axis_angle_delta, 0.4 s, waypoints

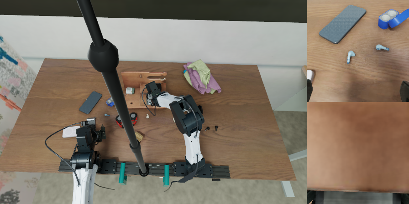R 425 -47 32, 54 2 -84, 6 -100 1, 70. L 185 285 110, 81 18 -55, 15 -98 -9, 91. Camera -152 -36 1001, 49 0 -87, 3 -100 1

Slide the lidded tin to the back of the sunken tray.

right position: 0.0 0.1 0.0; rotation: 0.99 -0.08 -0.10 0.6; gripper: 8.5
left position: 0.0 0.0 0.0; rotation: 0.52 -0.72 -0.45 0.1
